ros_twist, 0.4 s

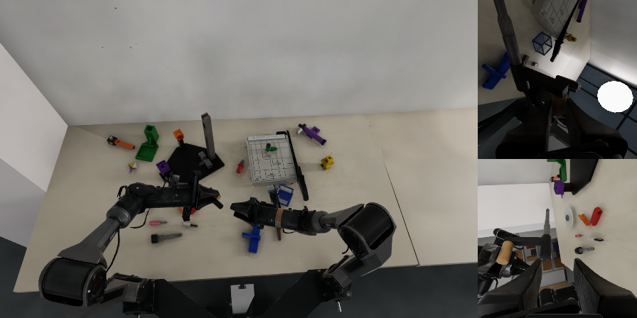R 210 -9 135, 34 91 -24, -17 -20 -97, 36. L 231 59 207, 17 -88 -44, 50 -31 81, 15. Camera -130 5 992, 53 -3 -85, -6 -100 0

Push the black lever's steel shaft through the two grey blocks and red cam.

right_twist: {linear: {x: 0.000, y: 0.002, z: 0.009}, angular: {x: 0.05, y: 0.06, z: 0.01}}
right_gripper: {position: 0.036}
left_twist: {linear: {x: 0.000, y: 0.000, z: 0.000}, angular: {x: 0.00, y: 0.00, z: 0.00}}
left_gripper: {position: 0.000}
